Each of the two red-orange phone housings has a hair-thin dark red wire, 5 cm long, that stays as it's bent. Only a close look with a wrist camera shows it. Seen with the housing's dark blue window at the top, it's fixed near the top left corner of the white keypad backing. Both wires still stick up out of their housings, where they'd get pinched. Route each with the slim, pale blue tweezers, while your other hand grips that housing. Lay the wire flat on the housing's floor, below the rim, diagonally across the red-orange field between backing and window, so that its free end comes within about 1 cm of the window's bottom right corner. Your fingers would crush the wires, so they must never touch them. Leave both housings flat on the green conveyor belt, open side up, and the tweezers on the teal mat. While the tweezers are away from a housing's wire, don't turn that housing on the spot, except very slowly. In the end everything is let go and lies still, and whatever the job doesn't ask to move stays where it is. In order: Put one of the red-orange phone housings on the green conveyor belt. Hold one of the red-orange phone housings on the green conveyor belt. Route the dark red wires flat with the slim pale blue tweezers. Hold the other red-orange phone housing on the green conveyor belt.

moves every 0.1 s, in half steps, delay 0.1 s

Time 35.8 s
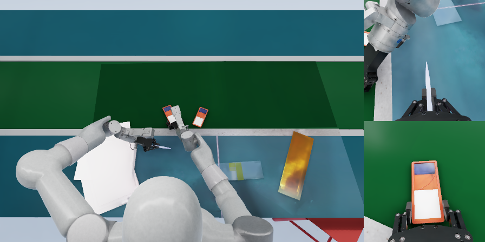C567 R485806388468561572591500540052e544745272 L468784341574567492490500401007e387691293

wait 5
R500502500500500500519
R502502500500500500519
R502500500498500500516
R500500500
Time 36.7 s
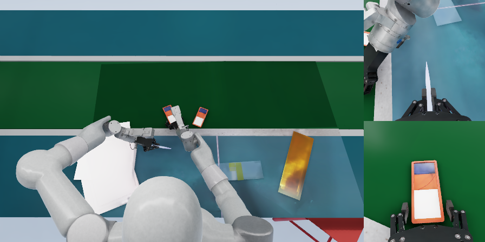C567 R485806388468562572592500540067e544745272 L468784341574567492490500401007e387691293

hold
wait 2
R506484497498516500500
R510468495496532500500
R511458487494534503500
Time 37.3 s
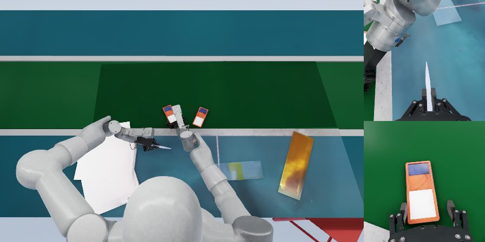C567 R487804388475563574595499532069e543746271 L468784341574567492490500401007e387691293

R524458482492534503500e482508480
R547466483492536503500e496508482
R559472484494532501500
R543484488496520500500
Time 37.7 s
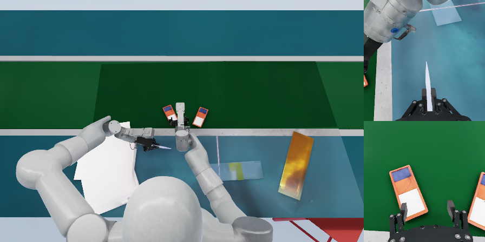C567 R495795386494566575600501507069e539748267 L468784341574567492490500401007e387691293

R543494488496522502500
R561500486494530501500e510504495
R547502487494522501500e520500504
R548502497498518496500
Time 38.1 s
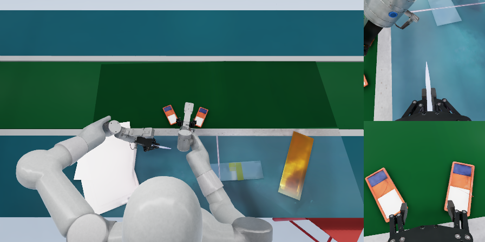C567 R505795383507569572599502488069e538749265 L468784341574567492490500401007e387691293

R550504499498520498500
R544510496496520500500
R531512493496516500500e519498508
R522514494496514500500e522494516
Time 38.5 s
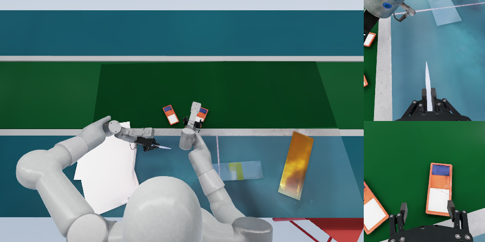C567 R514795383517570569597502475069e539748265 L468784341574567492490500401007e387691293

R529510505500512496500
R520510504500510498500
R514510501498510498500
R512508501498510500500e512492517
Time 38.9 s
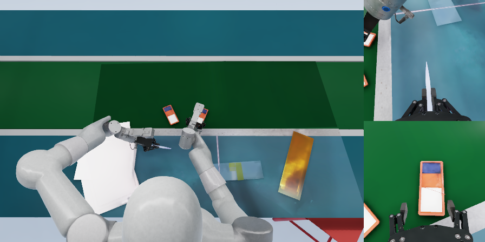C567 R518798383523571567594501467069e541747268 L468784341574567492490500401007e387691293

R512508501498508500500e516490521
R522506504500508496500
R514506503498506498500
R504504500
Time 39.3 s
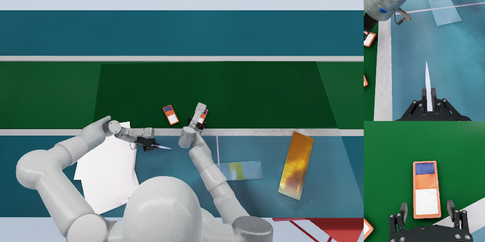C567 R521799383527572564592501461069e542746270 L468784341574567492490500401007e387691293

hold
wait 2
R500508498
R500514498
R498512498
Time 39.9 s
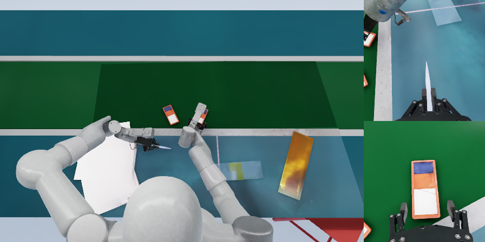C567 R521800383527572563592500460069e542746271 L468784341574567492490500401007e387691293

R496510498
R496514498e515494511
R496514498e517494512
R508508503
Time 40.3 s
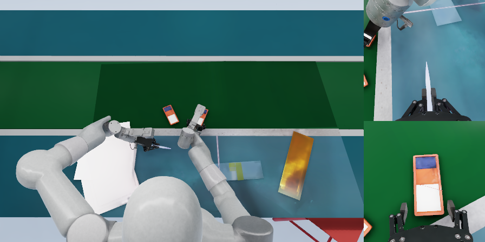C567 R519803382526573563592501460069e542746271 L468784341574567492490500401007e387691293

R504512502
R502512500
R500508500
R498508500e513494511
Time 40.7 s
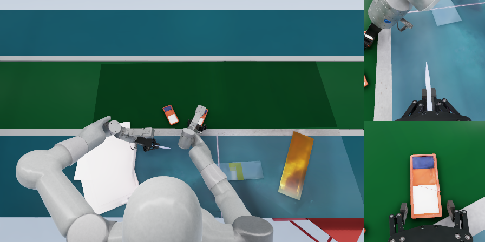C567 R521805382527572563592500460069e544745273 L468784341574567492490500401007e387691293

R498506500e513494511
R511498505
R506498501
hold
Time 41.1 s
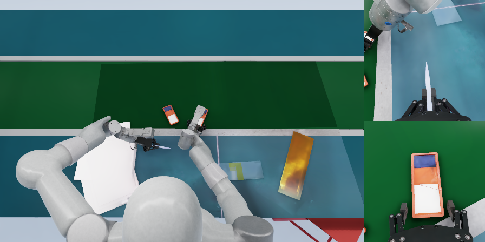C567 R520806382527573563592501460069e545744274 L468784341574567492490500401007e387691293

hold
hold
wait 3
R500500500502502500460
R500500500502502500460
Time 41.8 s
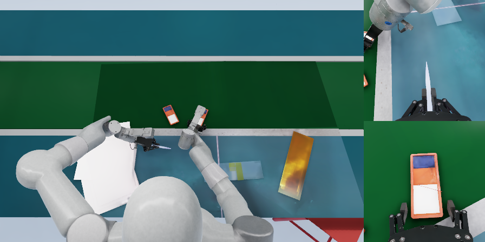C567 R521806383527572564592500460063e545744274 L468784341574567492490500401007e387691293

R498504498500500500460
R498504498498500500460
R498504498498500500460
R498502498500500500460
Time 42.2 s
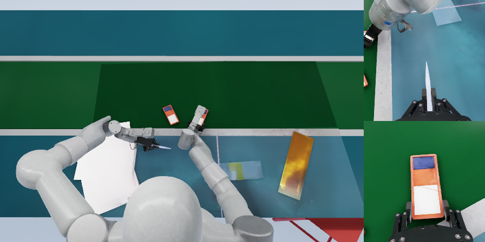C567 R521806383528572564592500460052e545744274 L468784341574567492490500401007e387691293

R498490498
R498476498
R496470478500492500490
R496470456502486500490
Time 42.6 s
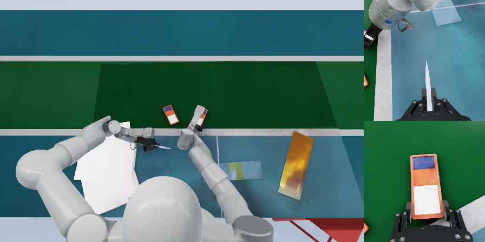C567 R519803381527572564592500461052e546745272 L468784341574567492490500401007e387691293

R496486436500482500490
R491494429500480500490
R496494434502482498490
R494496434500482498490
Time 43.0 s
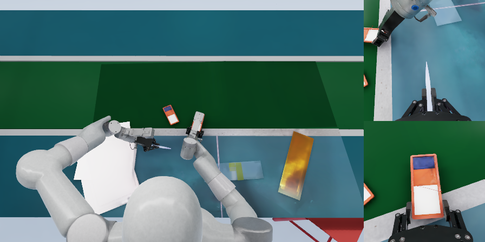C567 R517800369518572567596501474052e555749262 L468784341574567492490500401007e387691293

R491496433500480498490
R491498431502478500490
R491500429502478500490 L510496497497496508494
R491500427500480498490e534502438 L520490494494494517494
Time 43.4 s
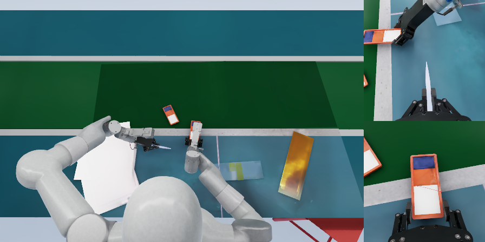C567 R514799354507572569600501490052e565751251 L468785341572569492491498400007e387690293

R487498429500480498490e530500439 L527484493494494517494
R487500427500480500490 L537486492494492517494
R491500429500478500490 L547488487492492519494
R492500435500480500490 L547490485494494517494
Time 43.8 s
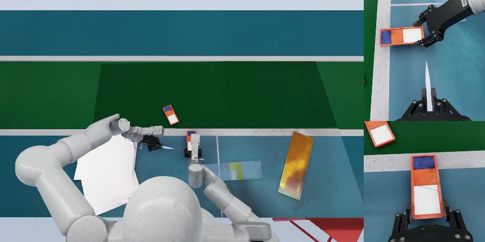C567 R511799341497572570600500503052e572750242 L474783339563577493497492400007e390686295

R494500444500484498490 L557490486494492517494
R491500451500486500490 L565490486492490519494
R492498461502488500490 L561488484493496515494
R498498480502494500490 L549492487493496513494e534508521
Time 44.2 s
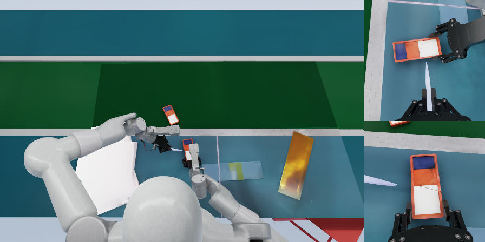C567 R508799329489572569599500516052e579747236 L486781336551585491506486401007e398684301

R501498494e501500490 L541498492493494515494e534512519
R500494502e495502492 L539500490495494511494
R500494502 L531500493497494508494
R498494504 L520500494497496506494
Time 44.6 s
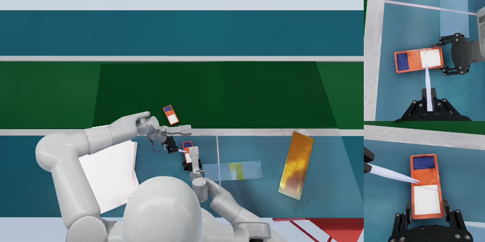C567 R509800327489572568599500517052e580746234 L492781335544589491511484402007e404685305

R501494506 L516504494495498507494
R500494504 L514506497495496509494
R500496504 L516506494495496509494
L516504496497496508494
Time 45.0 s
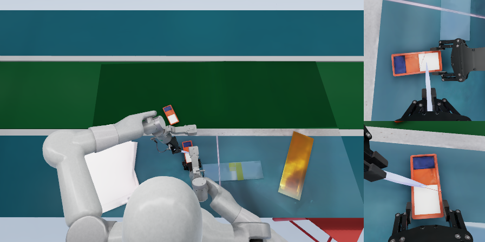C567 R508799328488572569599500517052e580746234 L495781334539591489515482403007e408685307

L516506496497494508494
L514504495497496508494
L508504497
L504500500
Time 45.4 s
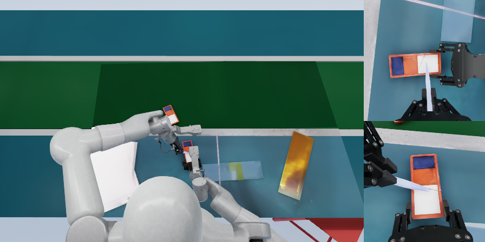C567 R508799328488572569599500517052e580746234 L498782334534593488518481404007e413685308

hold
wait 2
L502510498498498498494
L502518498
L500520500
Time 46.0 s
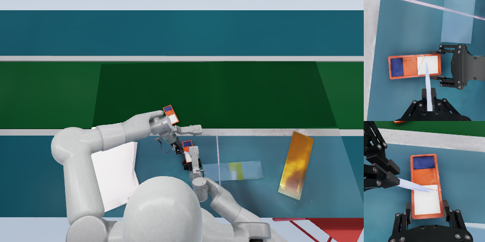C567 R508799328488572569599500517052e580746234 L498784334535593488519480404007e413686309

L500520500
L500518500
L500514500
L502508504500496502494
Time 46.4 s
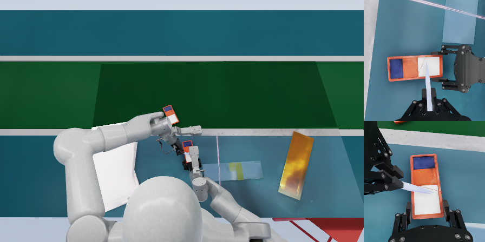C567 R508799328488572569599500517052e580746234 L499786334535593487519480404007e414688309

L505506508500494502494
L507502509502494502494
L505500512502494504494
L505498510502494504494
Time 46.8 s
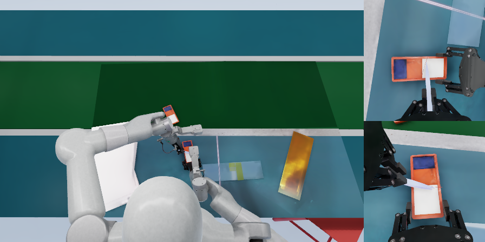C567 R508799328488572569599500517052e580746234 L499787335534594490524481405007e415689309

L505498512502496504494
L503498510503496506494
L503496512505496508494
L501496512505498510494
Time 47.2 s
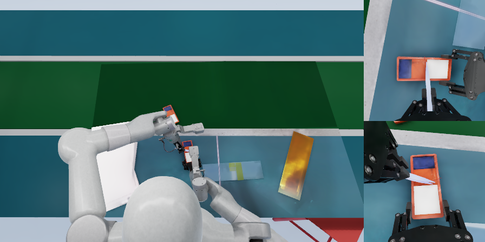C567 R508799328488572569599500517052e580746234 L499787338530595493528484405007e417689309

L499494512505500512494
L499494510505500506494
L503496506
Le504490502
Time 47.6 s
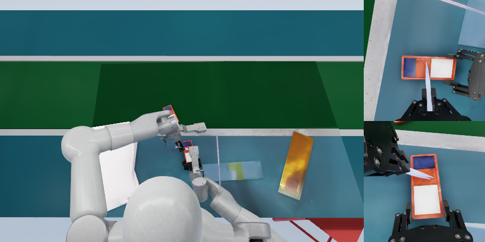C567 R508799328488572569599500517052e580746234 L499786339525597496529488405007e420688310

Le506490501
L498500504
hold
hold
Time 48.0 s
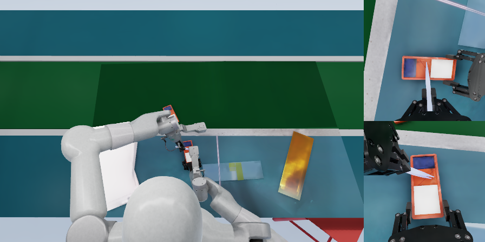C567 R508799328488572569599500517052e580746234 L499786339525597496529488405007e420687310

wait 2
L498500502
L496500504
L496500504
L496502504
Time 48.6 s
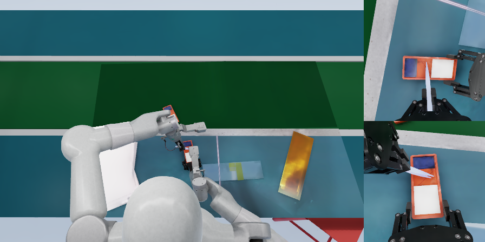C567 R508799328488572569599500517052e580746234 L499786340525597496529488405007e420687310

L500496502502504498494e502482502
L502492500504508496494e498478500
L492490501507518485494
L482492502506526477494
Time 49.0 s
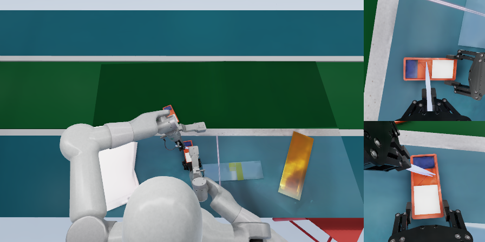C567 R508799328488572569599500517052e580746234 L500785340529596496524489403007e419685310

L468502503506526477494
L472508499506526475494
L472516497504526476494
L472522497504526476494
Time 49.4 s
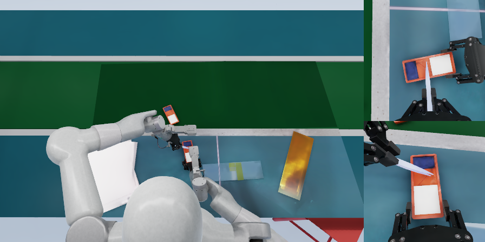C567 R508799328488572569599500517052e580746234 L496785341545589493501492400007e411684308

L478528502501524474494
L483532508501524474494
L487534511502524476494
L491534511500522476494
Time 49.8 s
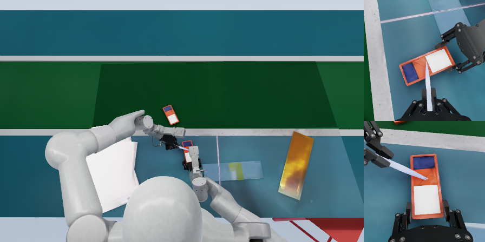C567 R508799328488572569599500517052e580746234 L492789342560578485480497402007e408691306

L495530511498520478494
L495526509498518480494
L501516508499508488494
L505510506
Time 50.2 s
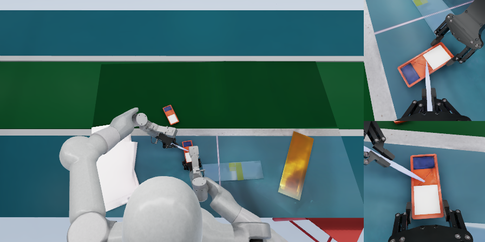C567 R509799328488572569599500517052e580746234 L491794344569568475466500406007e414702306

L509500507
L509500509
L511502511
L511502511
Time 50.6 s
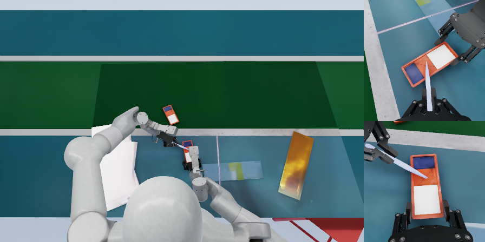C567 R509799328489572569599500517052e580746234 L493794347569568475466500406007e417704306

L511502511
L509502511
L509502507
L507502505
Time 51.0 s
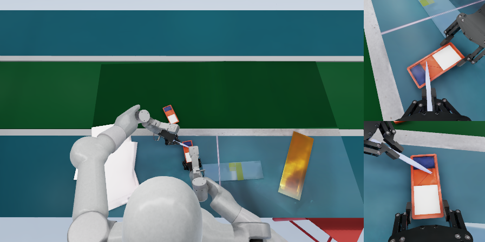C567 R509799328489572569599500517052e580746234 L494794349569568475466500406007e420705307

L504492502
L502484498
L476476496
L455476494
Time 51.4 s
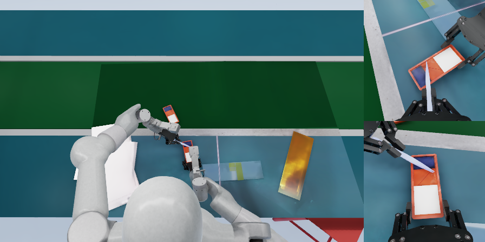C567 R509799328489572569599500517052e580746234 L494792348570567475466500406007e419704307

L449480495
L469488495
L475494494
L475496492
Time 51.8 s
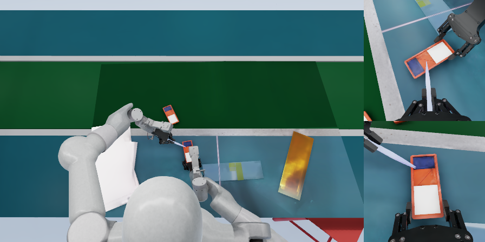C567 R509799328488572569599500517052e580746234 L487789348570567475466500406007e412701306

L474498497
L478498496
L481498494
L483498496
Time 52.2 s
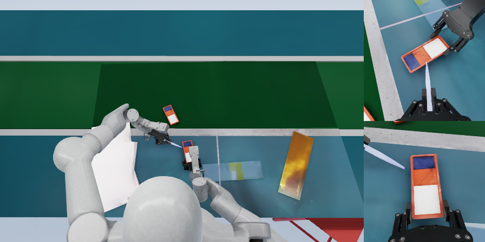C567 R509799328488572569599500517052e580746234 L482788347570567475467500406007e409699305

L485500495
L483500496
L486498497
L492500499
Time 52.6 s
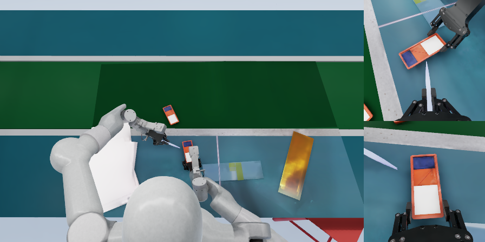C567 R509799328488572569599500517052e580746234 L479788346570567475466500406007e407699304

hold
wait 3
R501498510 L489498495500494500494
R502496522 L481496494502486498494
R505496534 L475496486502478496494
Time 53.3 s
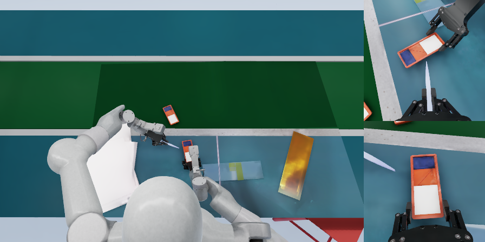C567 R508799329488572569599500517052e580747235 L478788346571567478469501405007e404698303

R506498538 L476498478499476494494
R506498544 L479500470499474494494
R507498548 L481502466501470494494
R507498554 L482504458501468494494
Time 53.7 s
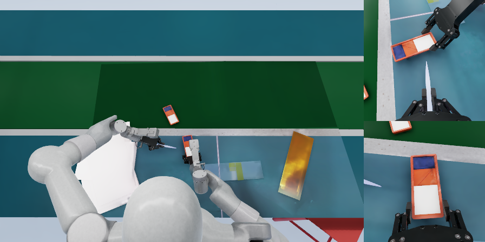C567 R509798337488572569599500517052e578747240 L474788342576564493488503401007e391695296

R507498556 L483506453501466494494
R507500556 L487508451501466492494
R508500558 L487510447499466492494
R508500558 L489512447499466492494e456516436
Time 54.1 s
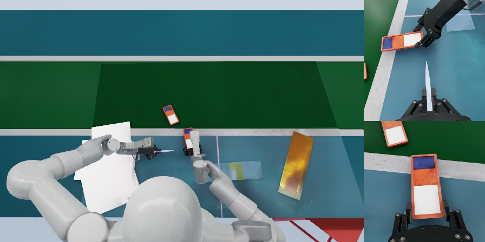C567 R510798347488572569599500517052e576748246 L470789334579560515514505401007e380694284

R508500558e479502532 L491514447499466492494e464520439
R507502556e477502530 L491514449499464490494
R505504554 L493514448499466492494
R507504556 L493520446499466492494
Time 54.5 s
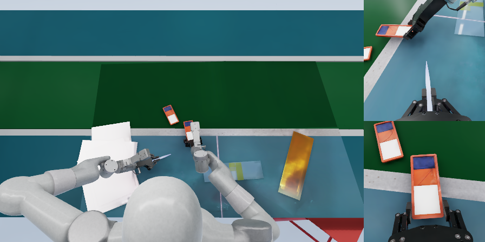C567 R511798358488572569599500517052e572748253 L468791326575555536540505408007e373697273

R510502557 L495520446499466492494
R509504555 L496524444499468492494
R507506556 L499524446499470492494
R507508554 L499526450497474494494
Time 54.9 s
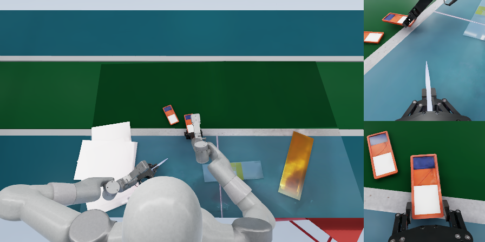C567 R512799369488572569599500517052e569746261 L466794317566550556562505422007e372702268

R505508550 L499524454497476494494
R504512544 L500524462499480494494
R504512536 L503524468497484494494
R504510522 L500518480498490498494
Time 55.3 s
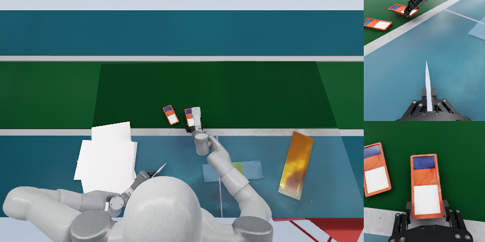C567 R512801379488571569599500517052e566744268 L466799310558547566575502433007e374709267

R504510516 L501514486500494498494
R501514514 L499514492500494498494
R501512514 L501514492500494500494
R501508508 L502508496
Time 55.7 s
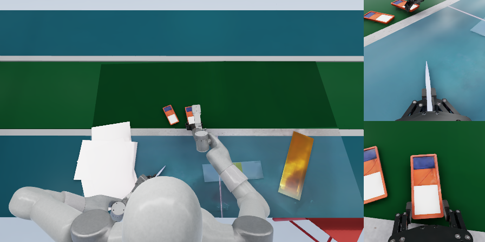C567 R513803383488571569599500517052e565743270 L465802307555547569578501438007e375713267

R503510506 L502508496e501512490
R503514506 L500510498500498498494e501512490
R502514504 L498512496
R502512502 L500510498
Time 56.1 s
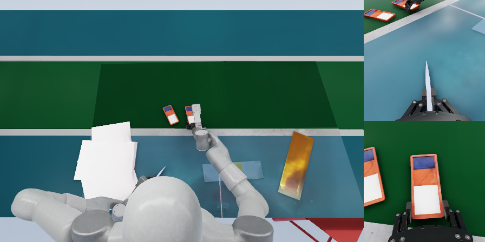C567 R513804384488571569599500516052e564743272 L466803306554547570579500439007e376715266

R502512500 L498508500500498500494
R502510500 L500504500
R500506500
hold
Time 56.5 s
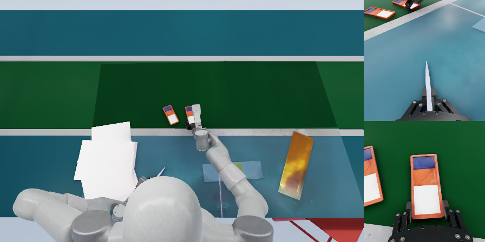C567 R513806385488571569599500516052e563743272 L465805306554547570579500439007e377716266

R502504498
R502504498
R502504498
R502504500
R502504500
hold
R502502498498498498519 L500500500500500500520
R502502498498498498519 L500500500500500500520
R502502500500500500516 L500500500500500500515
